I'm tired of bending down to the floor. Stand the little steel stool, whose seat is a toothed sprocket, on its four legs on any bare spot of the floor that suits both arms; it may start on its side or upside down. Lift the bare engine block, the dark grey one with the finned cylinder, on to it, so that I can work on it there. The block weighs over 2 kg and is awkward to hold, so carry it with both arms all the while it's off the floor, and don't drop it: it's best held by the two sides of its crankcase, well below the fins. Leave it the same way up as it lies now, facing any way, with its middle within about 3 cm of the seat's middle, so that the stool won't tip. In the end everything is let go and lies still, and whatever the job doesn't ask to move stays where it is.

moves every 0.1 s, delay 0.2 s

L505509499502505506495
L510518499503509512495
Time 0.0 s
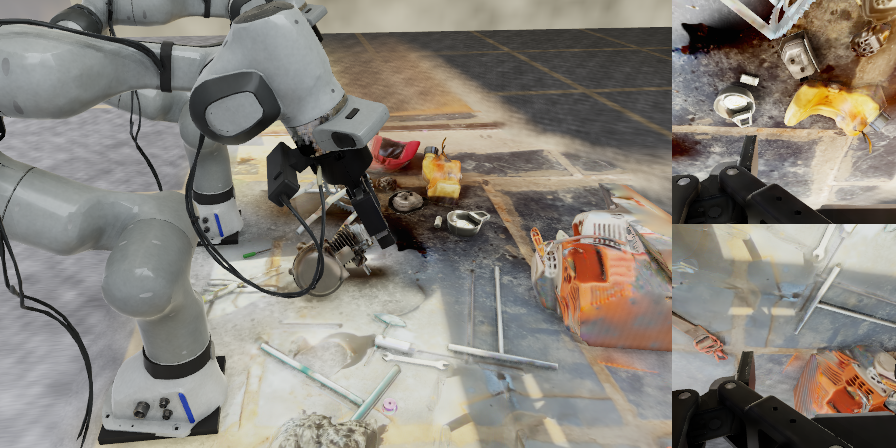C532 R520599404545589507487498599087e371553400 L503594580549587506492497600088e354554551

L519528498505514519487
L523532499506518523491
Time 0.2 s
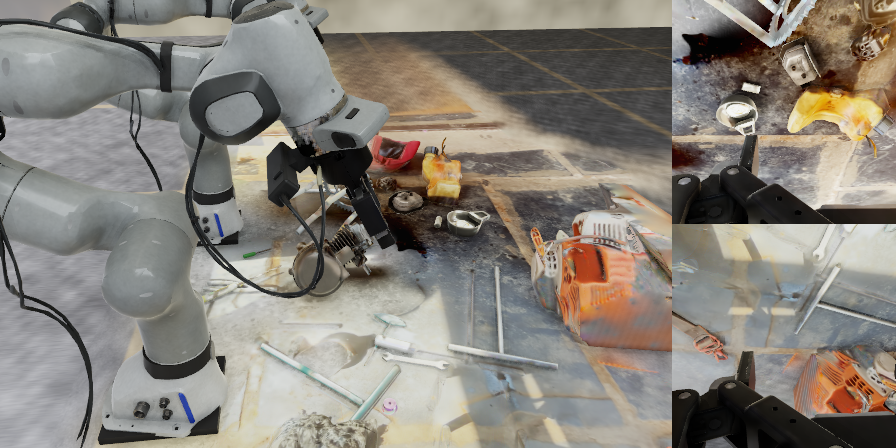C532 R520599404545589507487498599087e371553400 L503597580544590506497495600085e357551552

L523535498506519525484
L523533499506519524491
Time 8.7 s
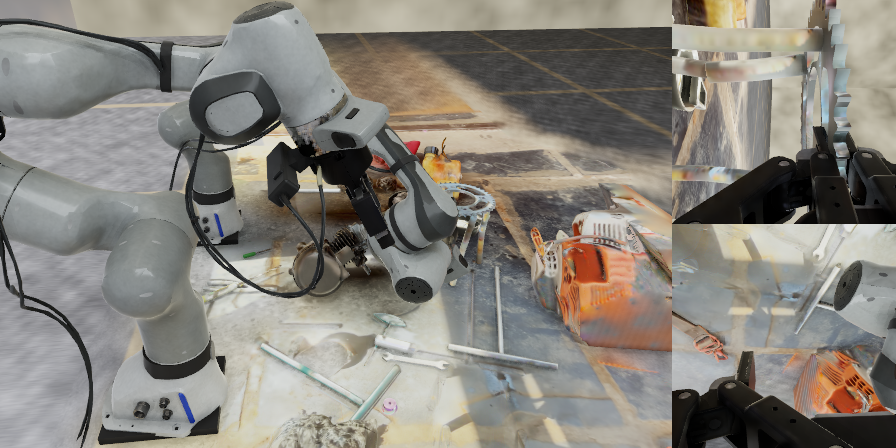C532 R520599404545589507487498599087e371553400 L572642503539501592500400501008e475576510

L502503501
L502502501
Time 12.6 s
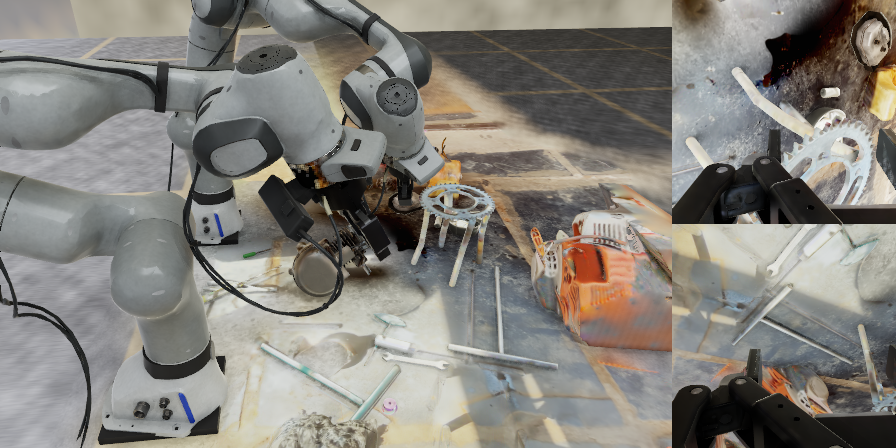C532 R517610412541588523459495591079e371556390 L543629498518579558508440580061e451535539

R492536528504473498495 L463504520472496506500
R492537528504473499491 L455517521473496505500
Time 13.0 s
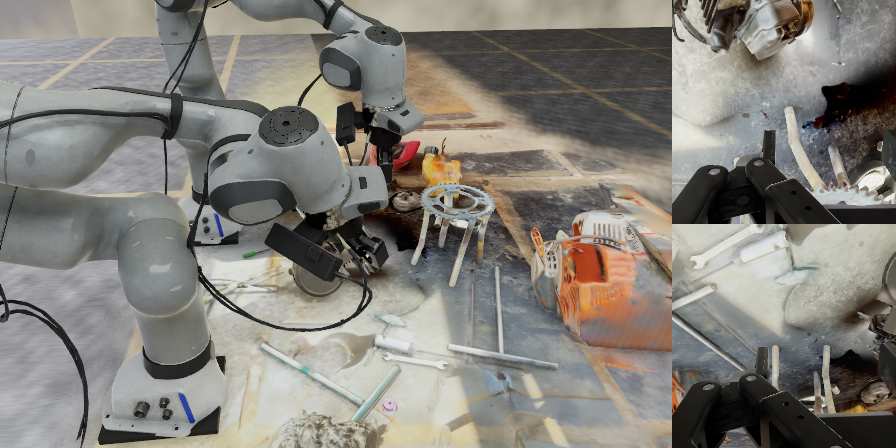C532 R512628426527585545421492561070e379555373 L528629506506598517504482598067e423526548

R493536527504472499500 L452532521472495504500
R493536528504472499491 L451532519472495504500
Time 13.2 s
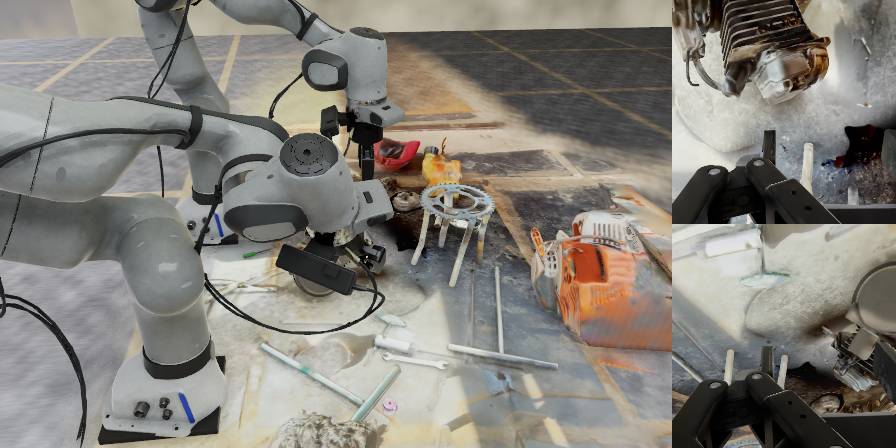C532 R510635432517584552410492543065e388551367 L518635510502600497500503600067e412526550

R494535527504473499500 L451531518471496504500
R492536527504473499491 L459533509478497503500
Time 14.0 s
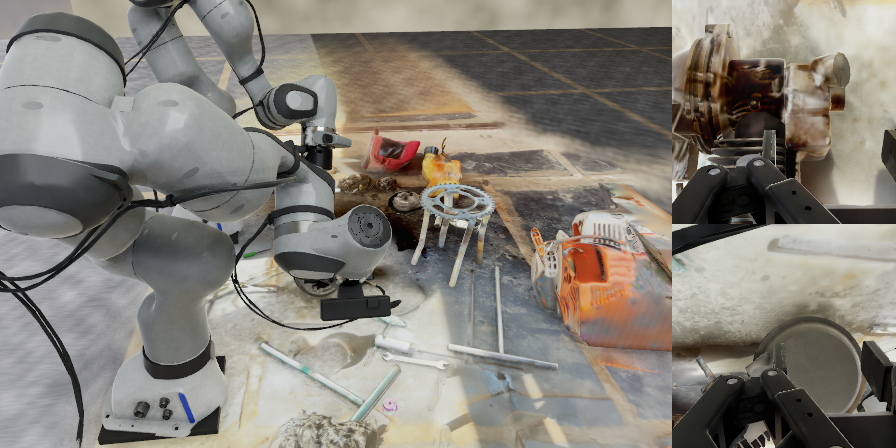C532 R500664452483580558402493482051e436540359 L489659516495586450489550586067e403526561

R498503501
hold
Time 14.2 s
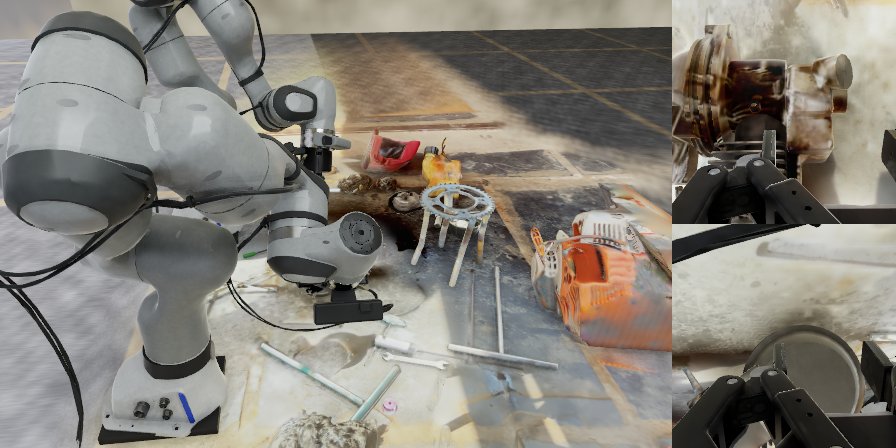C532 R496669454483580558402493482051e442540360 L489660515495586450489550586067e404526561

hold
hold
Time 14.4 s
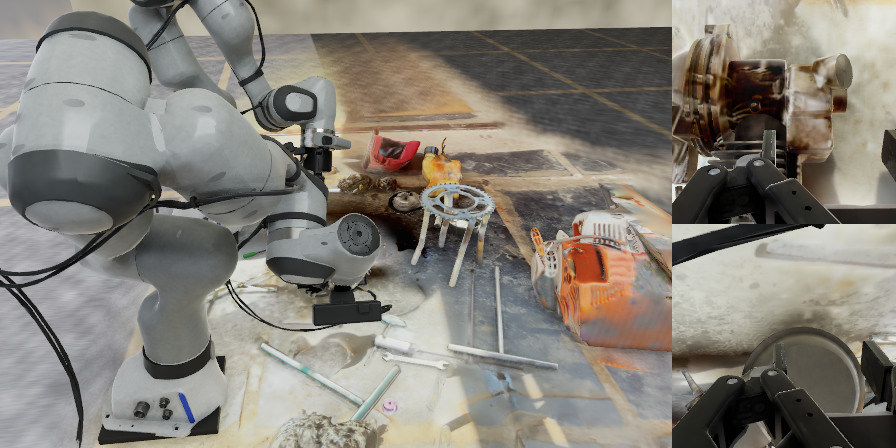C532 R496669454484580558402493482051e442540360 L489660515495586450489550586067e404526561

hold
R500506503 L501507493
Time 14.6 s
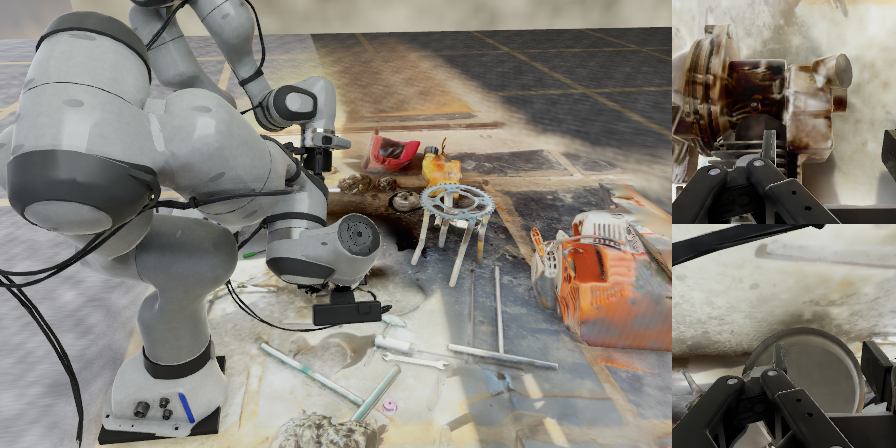C532 R496669454484580558402493482051e442540360 L489660515495586450489550586067e404526561

R500512506 L502515486
R499519513 L503523483
R498521518 L502524485
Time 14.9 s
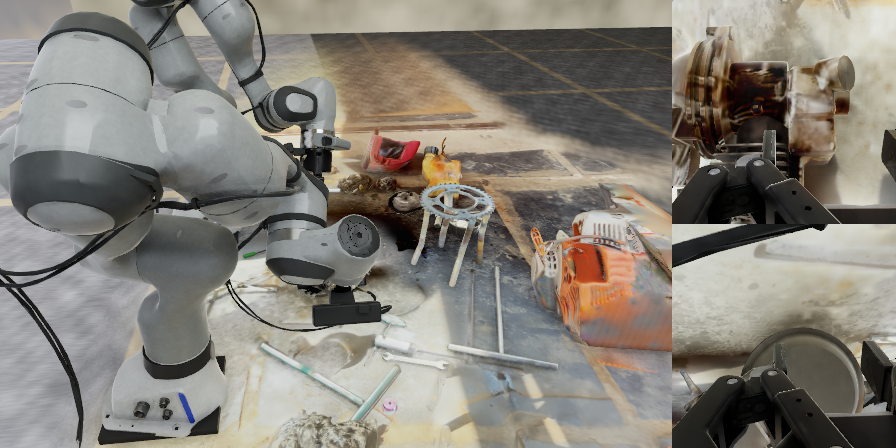C532 R496670455483579559402493482051e445540361 L489661514495586449489550586067e406526560

R498519518 L501520488
R498517515 L500517489
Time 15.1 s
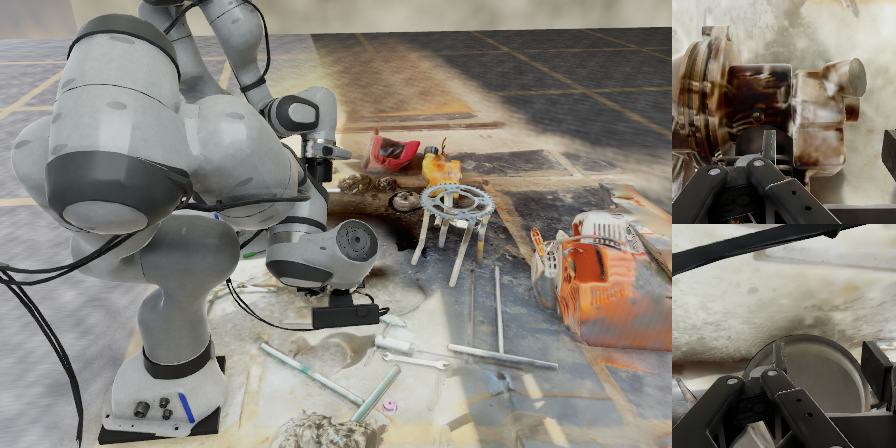C532 R495674458483579559402493482051e452541362 L489666511495586449489550586067e413525558

R499512511 L501513491
R499508510 L501511493
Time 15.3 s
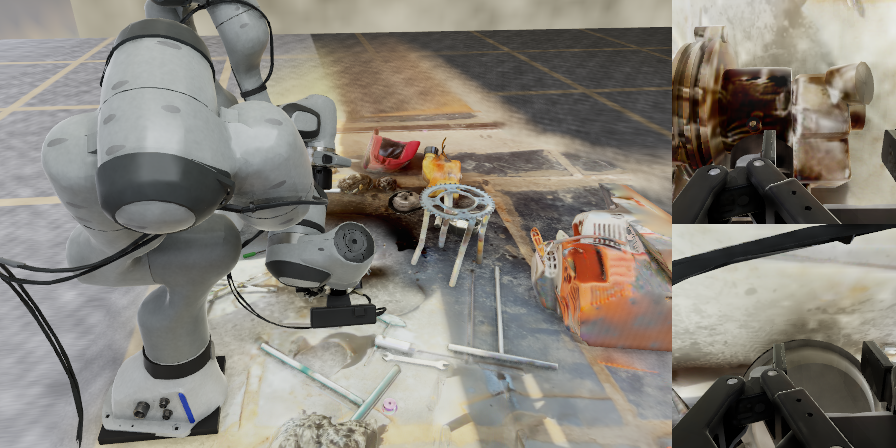C532 R495677461483580558402493482051e458542364 L489669509495586449489550586067e418525556

R500505507 L501508495
R500504505 L500506496
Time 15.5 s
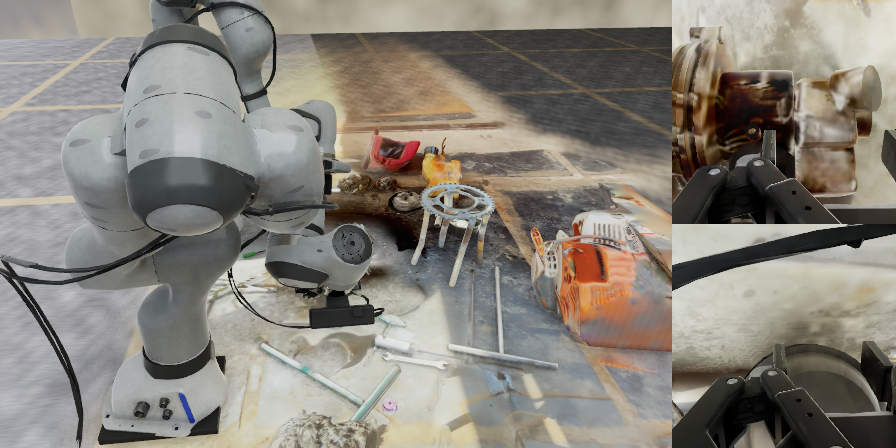C532 R494680464483580558402493482051e464543365 L489672507495586449489550586067e422526554

R501502505 L501504498500500499460
R501501504 L501502499500500499460
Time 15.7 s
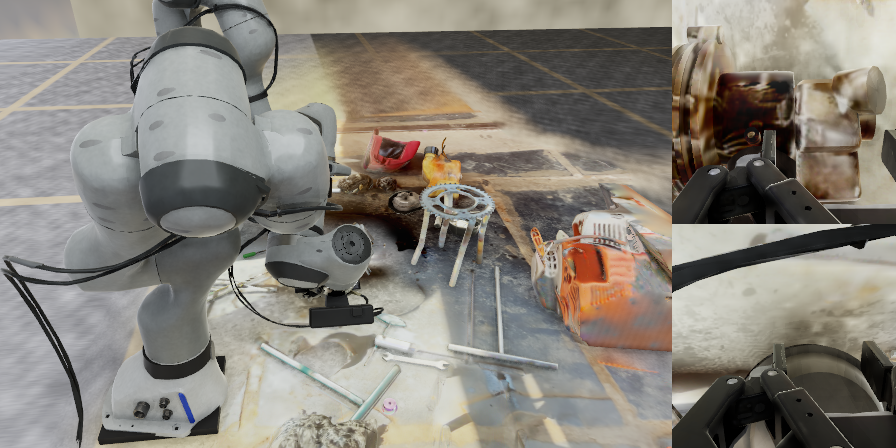C532 R494681465483580558402493482051e467544366 L489674506495586449489550586067e424526553

R501500504 L500502499501500500460
R500501503 L500502499501500500460
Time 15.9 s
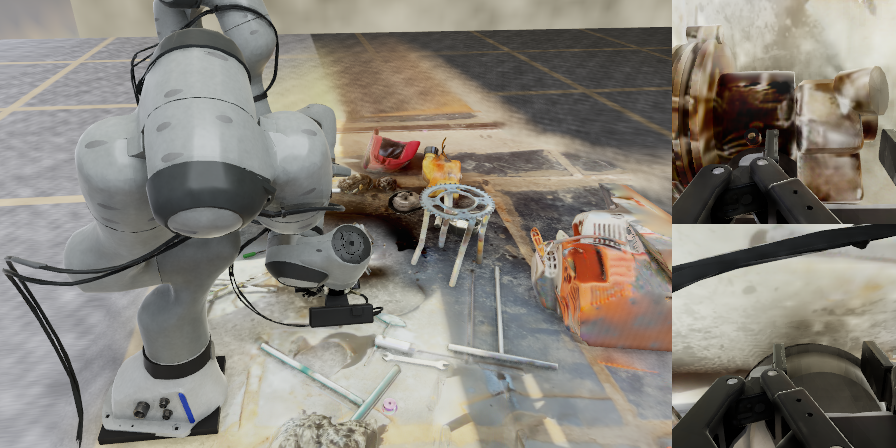C532 R494681466483580558402493482051e468545366 L489674506495586449489550586064e425526553

R500501504 L500502499501500500460
R500501504 L500502500501500500460
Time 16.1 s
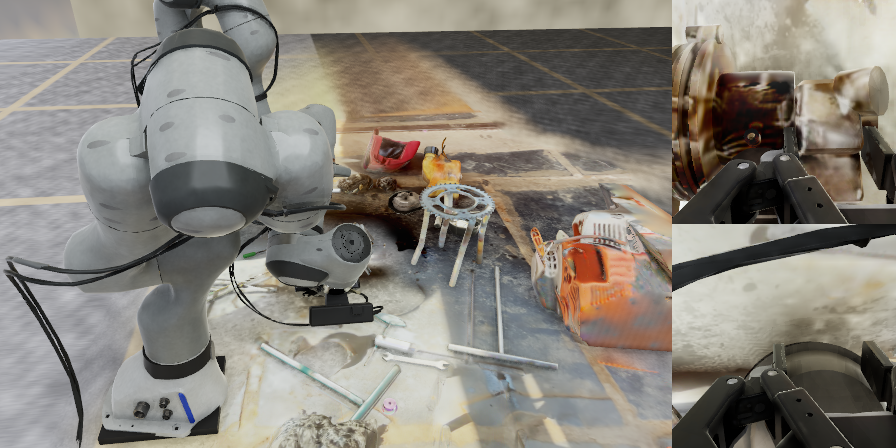C532 R494681467483580558402493482051e468545367 L489674506495586449489551586043e425526553

R499498506 L500500498501500500460
R499496507 L501497496501500500460
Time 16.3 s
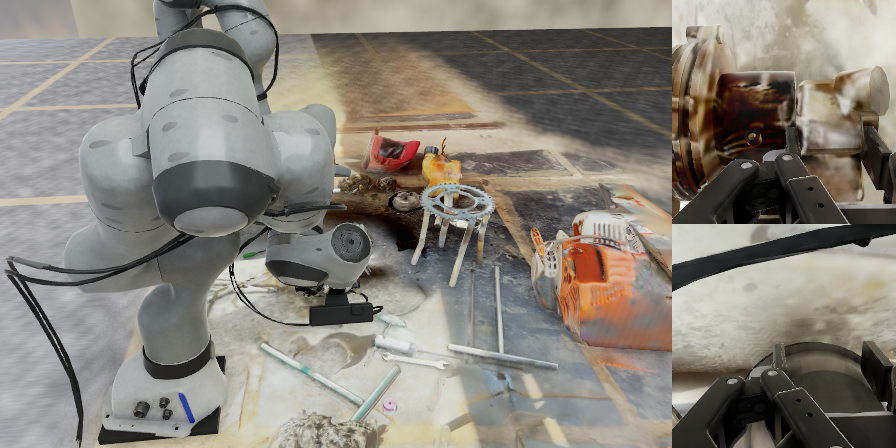C532 R494681467484580558402493482051e469545367 L489674505495586449489550586041e425526553

R499493508 L501493493
R499490510 L502489491
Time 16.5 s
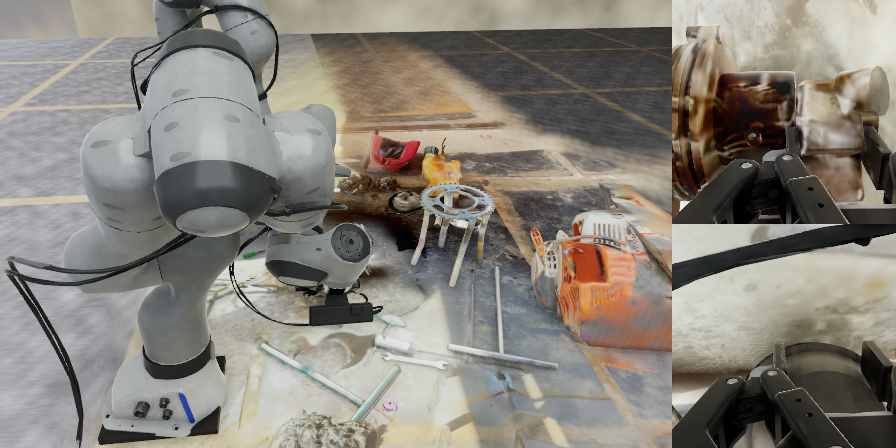C532 R494681467484580558402493482051e469545367 L489674506495586449489550586041e425526553

R501484510 L504482488
R503480511 L508477486
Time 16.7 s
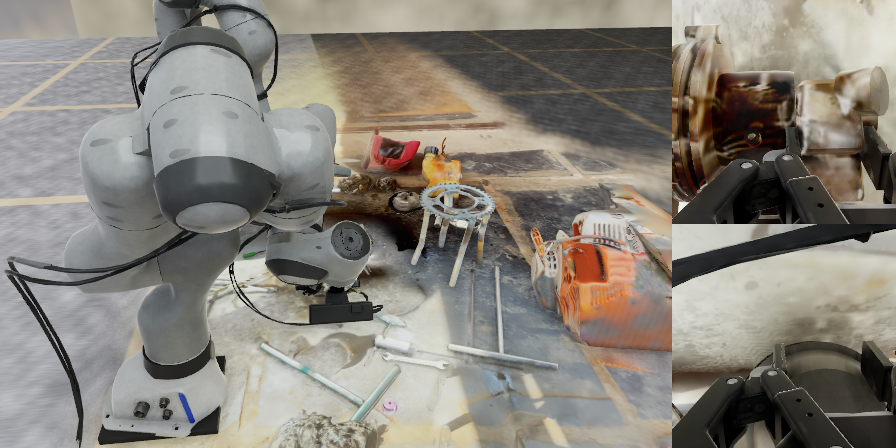C532 R494681467484580558402493483051e468544368 L489674506495587451489549587041e424526553

R506476511 L511472487
R508475512 L513471488
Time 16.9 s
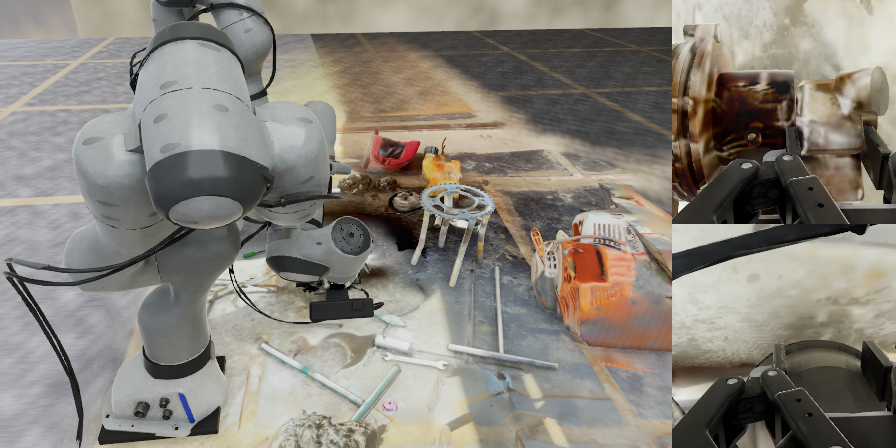C532 R495678467484580557402493483051e466543368 L490672506496587452489548587041e421526554

R510474512 L515471488
R510475512e485493502 L515472487497501500490
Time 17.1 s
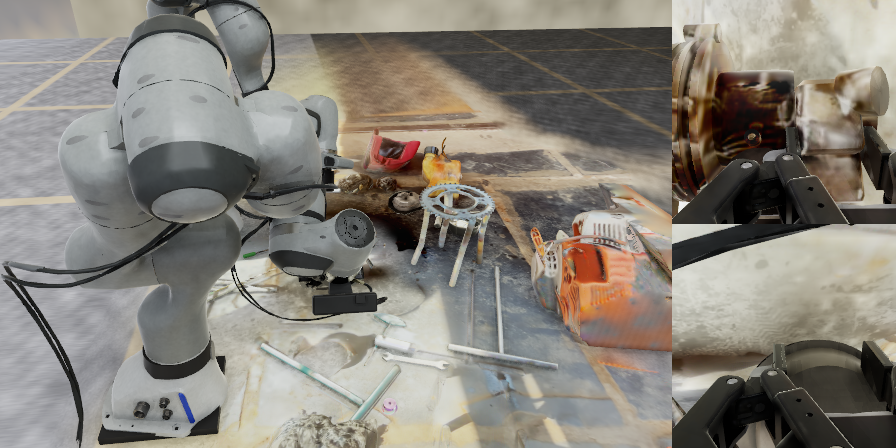C532 R496676467485580557402493483051e463541368 L491669506496587452489548587041e419525555

R507478512e488494503 L513475487
R506481512 L511477487
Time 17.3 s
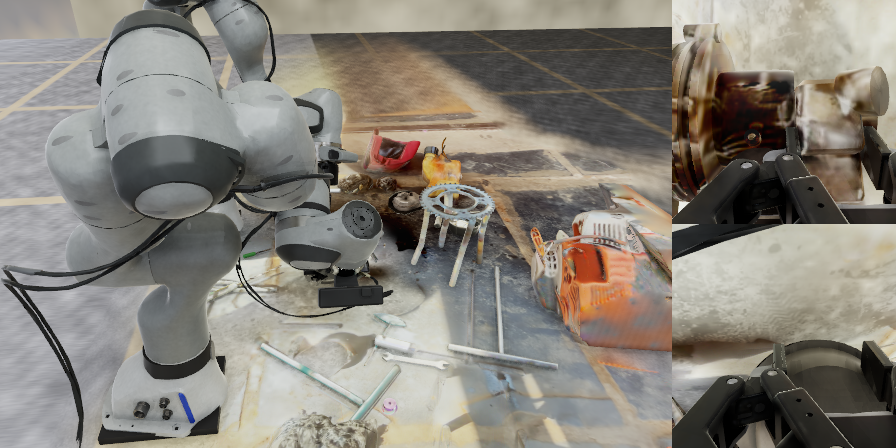C532 R500671468484580557402493483051e458540367 L494664506496587452489548587041e416525557

R501487512 L507483487
R499491511 L504487486
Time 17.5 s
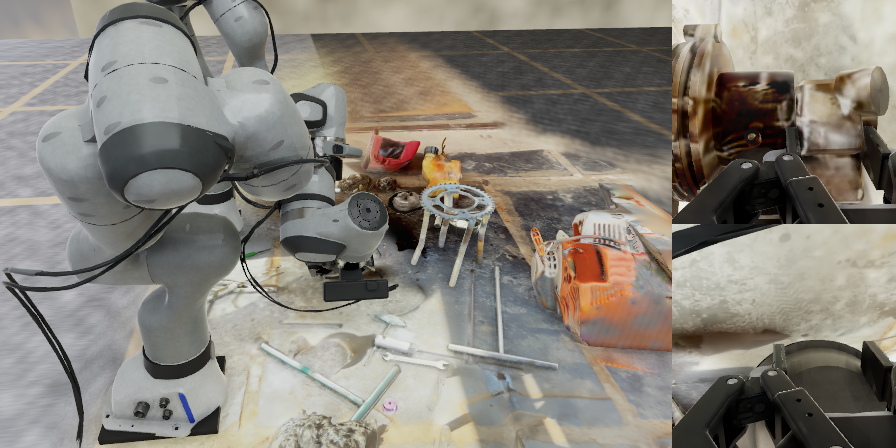C532 R502668468484581557402493483051e455538368 L496661507495587451489548587041e415525557

R497493511 L502489486
R497493511 L503489486
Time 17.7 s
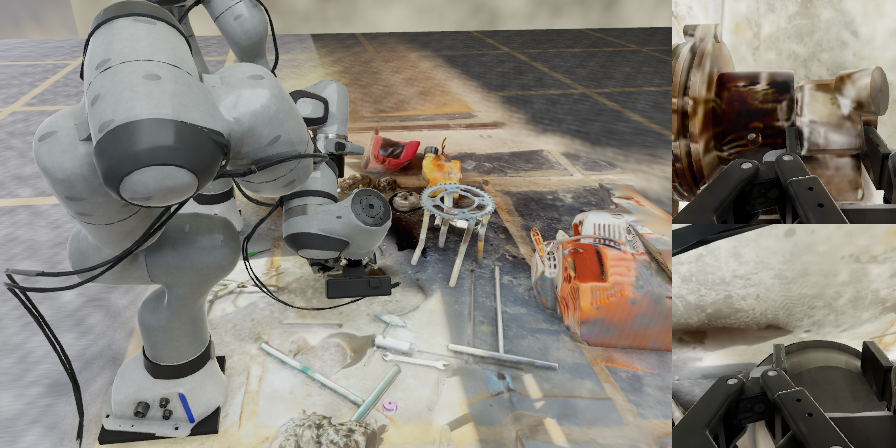C532 R502667468484581557402493483051e455538368 L497660507495587451489548587041e414525557

R497493511 L503489486
R497493511 L503489486
R497493511 L503489486
R497493511 L503489486
R498491511 L503487486
R499488511 L504484486
R500481512 L505478487
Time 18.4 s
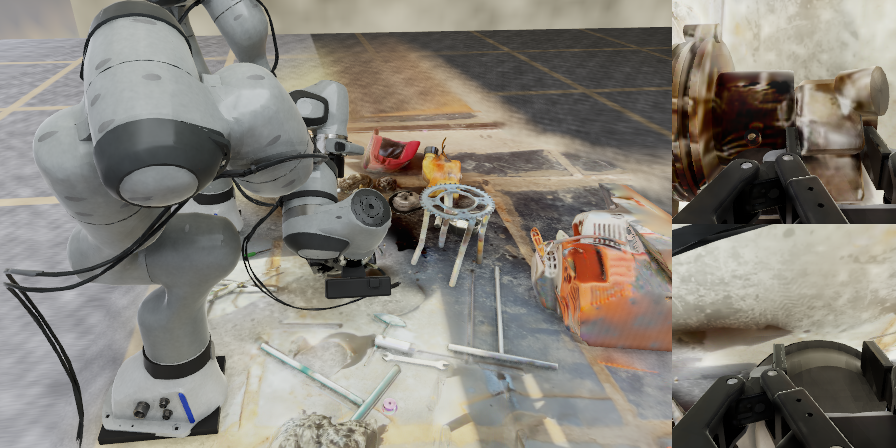C532 R502667468484581557402493483051e454538368 L497660507495587451489548587041e414525557

R501477512 L506473487
R502471512 L507467488
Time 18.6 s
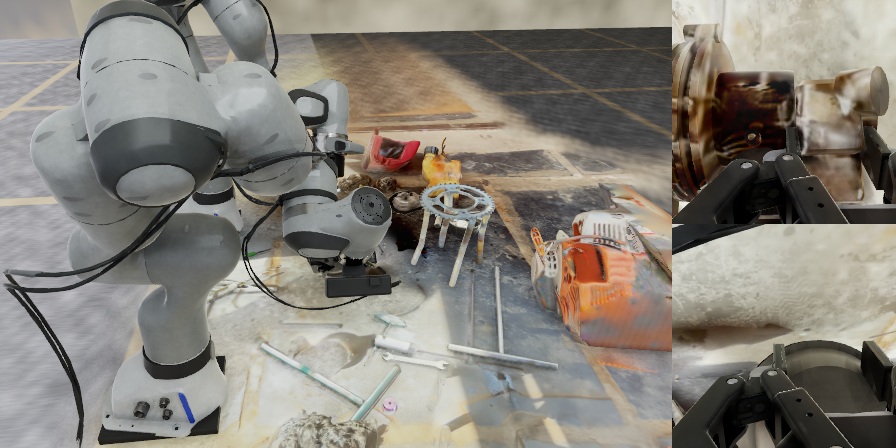C532 R503665468484581557402493483051e453537368 L497659507495587451489548587041e413525558

R503467512502499499500 L508463487497500499490
R504460513 L509456488
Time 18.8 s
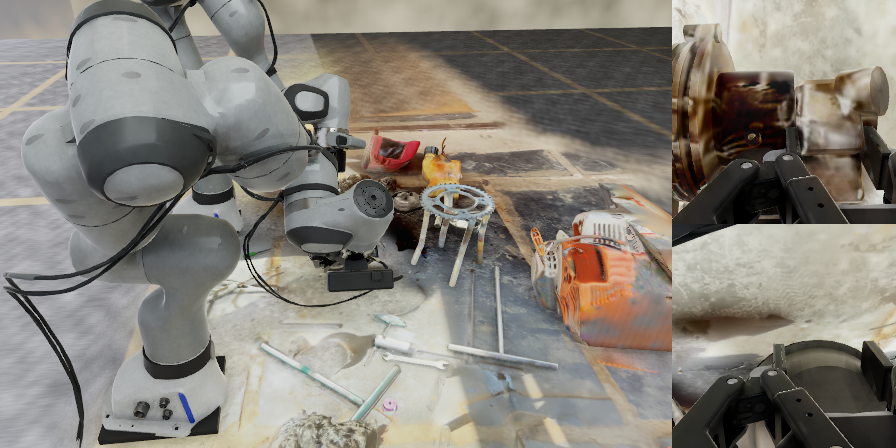C532 R503663468484581557402493483051e451537368 L498657507495587451489548587041e411525558

R504457513 L510453488
R505455513502498500500 L511451488
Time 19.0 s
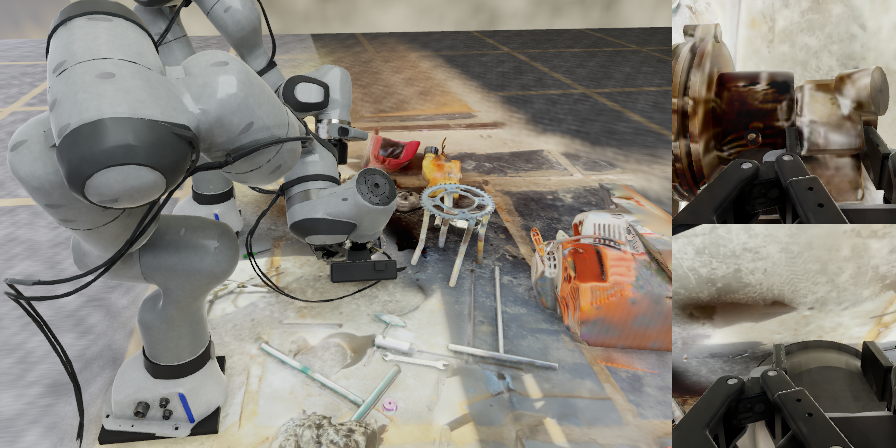C532 R505656469485581557402494483051e446537366 L499650507496587451488548587041e406526560

R507456513502498500500 L513452488498500499490
R507457514 L513453489
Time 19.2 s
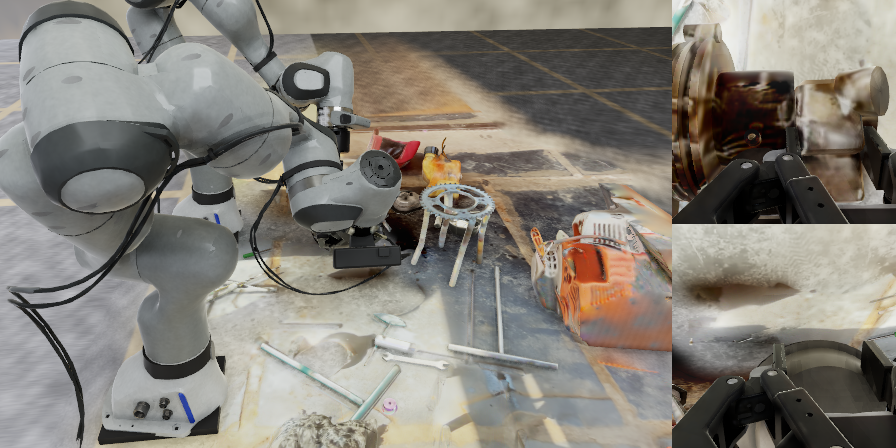C532 R507648469485581557402494483051e441537364 L501642508496587451488548587041e401527560

R508457515 L513453490
R512459516 L517456491497501498490
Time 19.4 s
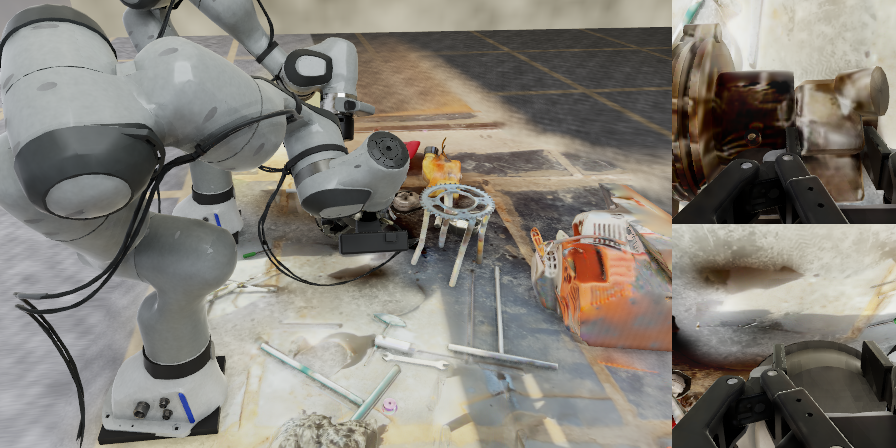C532 R509641470485581557402494482051e438538362 L503634508497587451488548587041e399527561

R516462516502499499500 L521458491497501498490
R524470518 L529466493
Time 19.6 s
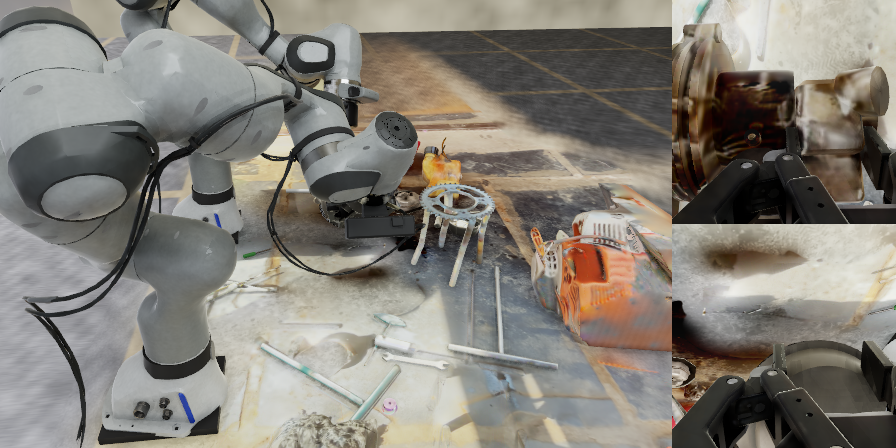C532 R511635470485581557402494482051e437538362 L505629509497587452488548587041e397528561

R529476520 L535471495
R536484522 L541479497
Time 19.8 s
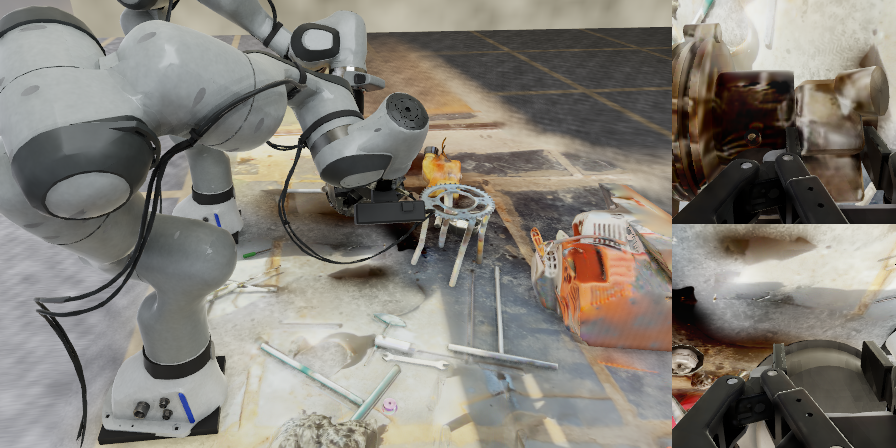C532 R516627471486581557402496482051e438538363 L510621510498587451489548587041e399527561

R538486523503498500500 L543482498498500498490
R538491523503498500500 L543487497
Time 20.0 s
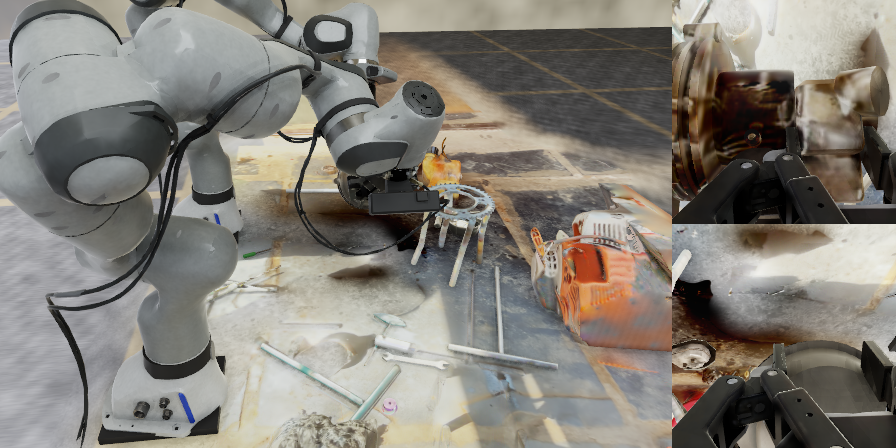C532 R524624473486581557402496482051e442536367 L518618512497587451488548587041e405526560

R538493523 L543490497
R538495523 L543492497
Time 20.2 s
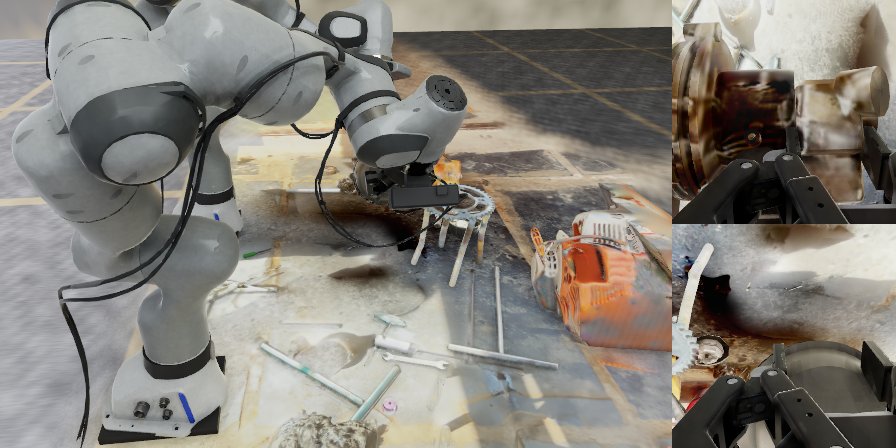C532 R532623476486581557402496481051e448534373 L526616514498587452488548587041e412525559

R539494524 L544491498
R539494524 L543491498
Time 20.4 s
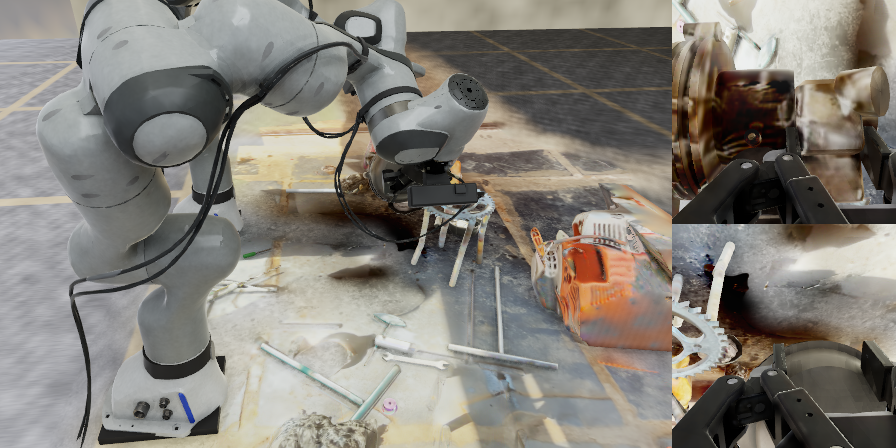C532 R541623478486581557402496481051e454533380 L535617516499587452488548587041e420525558

R539494523503498500500 L543491498
R536495522503498500500e537515508 L540492496
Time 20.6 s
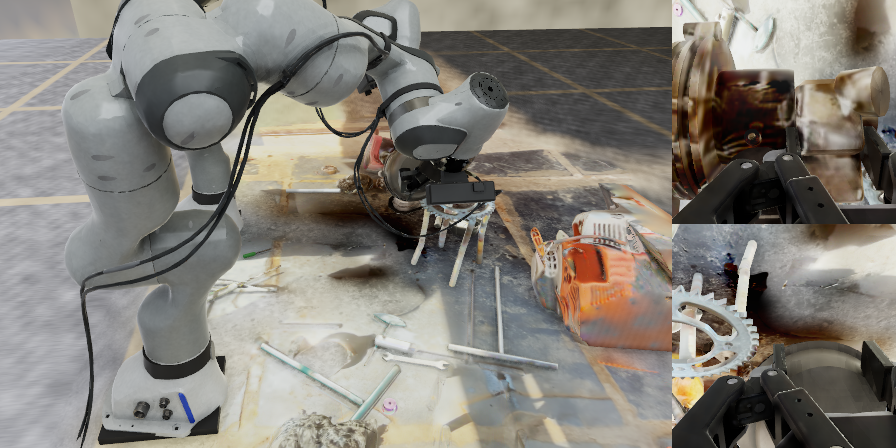C532 R549624480486581557402496481051e460532387 L543617519499587452488548587041e428526557

R534495521 L538492495498500498490
R527495519 L531492493
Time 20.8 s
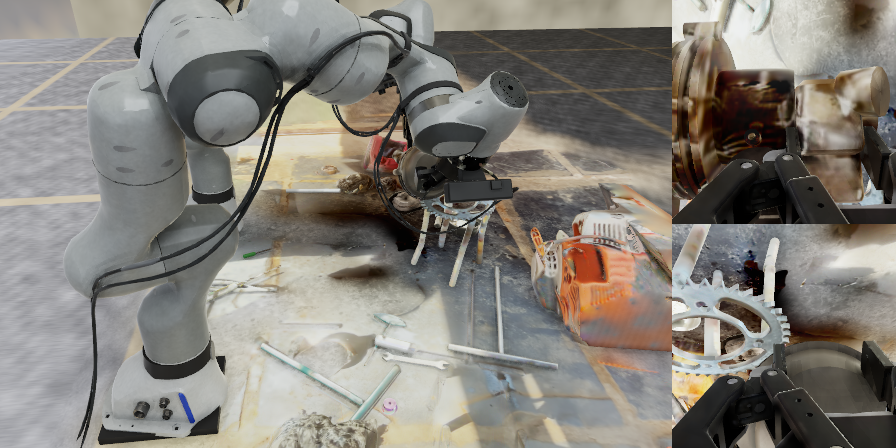C532 R557624482486581557402497480051e466534390 L551617521499588452489548587041e436528556

R521494519 L525492492497500499490
R514494516 L517491490497501500490
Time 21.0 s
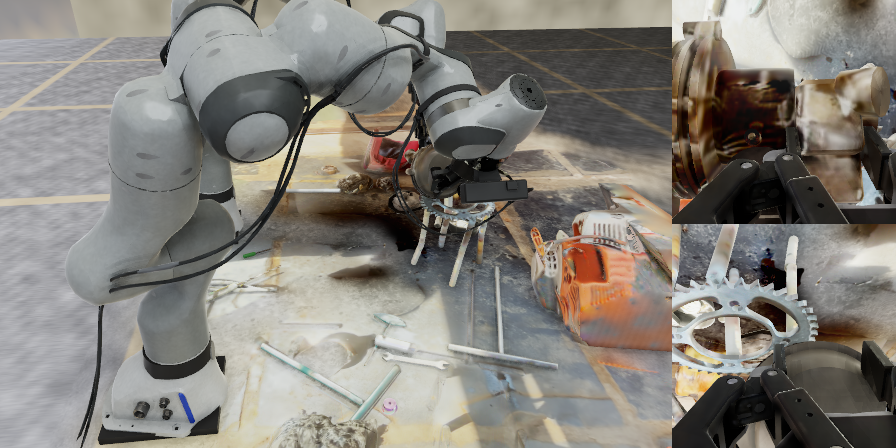C532 R564625484486580558402497480051e473538390 L559618523499588452488548587041e442530556

R511493515 L514491489497501499490
R505493513 L508490487497500499490
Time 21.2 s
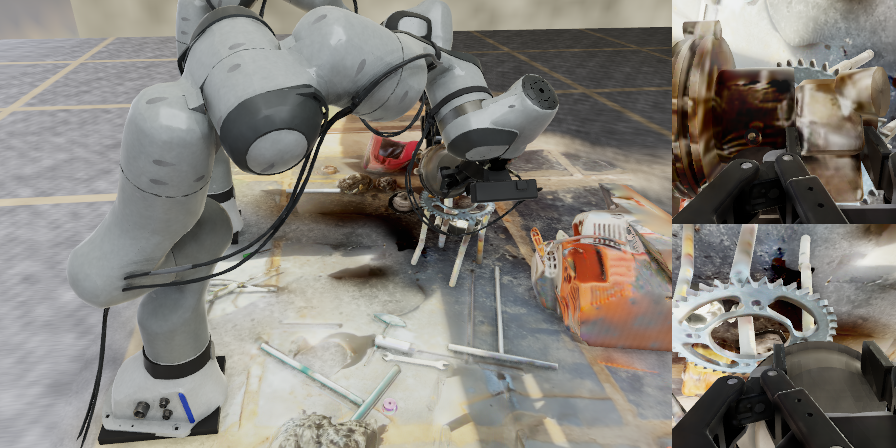C532 R568625485485580558402496480051e477541390 L563618524499588452488548587041e446531556

R500493513 L504490486497500499490
R499493512 L502490486497500499490
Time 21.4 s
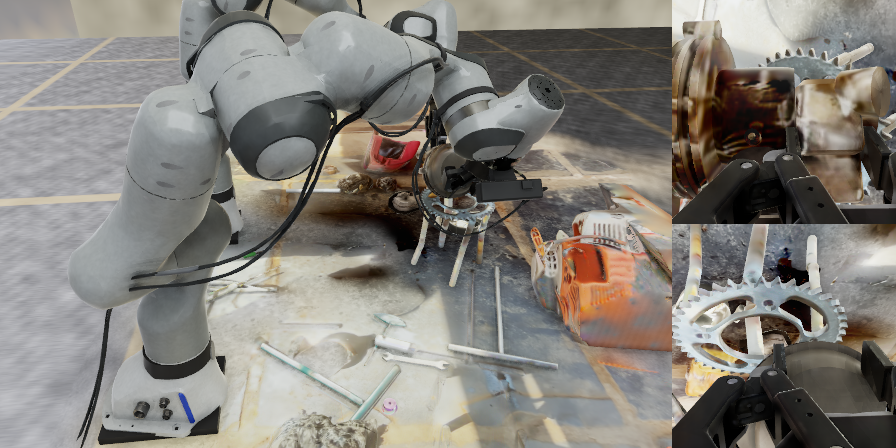C532 R571625486485580558402496480051e479542390 L565619525499588452488548587041e448532555

R499493512 L502490486497501499490
R499493512 L502490486497501499490
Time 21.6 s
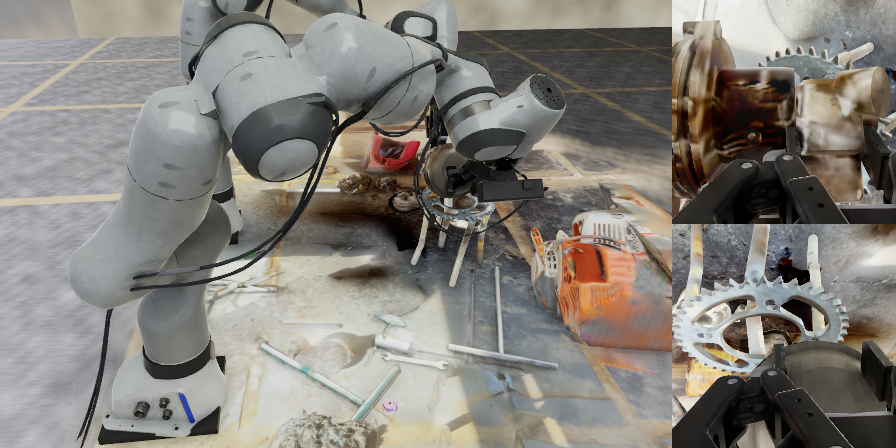C532 R571625486485580558402496480051e480542390 L565619525499588452488548587041e448532555

R499493512 L502490486497501499490
R499493512 L503490486
R499493512 L503490486
R499496512 L503493486
R499499512 L503496486
R499500512 L503497486497500498490
R500500512 L503496486497500498490
R500499512 L503496486
